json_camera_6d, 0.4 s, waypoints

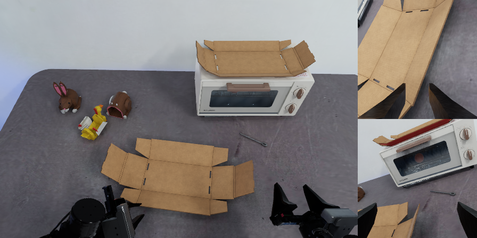R 265 164 584, -16 -70 70, 92 16 36, 88. L -106 240 649, 60 -6 80, 26 96 -12, 28. Camera 739, 1 -62 -79
{"right": {"position": [0.265, 0.164, 0.584], "rotation": [0.361, -0.700, -0.617, 0.920, 0.157, 0.360], "gripper": 0.088}, "left": {"position": [-0.106, 0.240, 0.649], "rotation": [0.761, -0.275, -0.588, 0.256, 0.960, -0.117], "gripper": 0.028}}

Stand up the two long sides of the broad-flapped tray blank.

{"right": {"position": [0.265, 0.164, 0.584], "rotation": [0.361, -0.700, -0.617, 0.920, 0.157, 0.360], "gripper": 0.088}, "left": {"position": [-0.057, 0.246, 0.672], "rotation": [0.767, 0.086, -0.635, -0.105, 0.994, 0.008], "gripper": 0.027}}
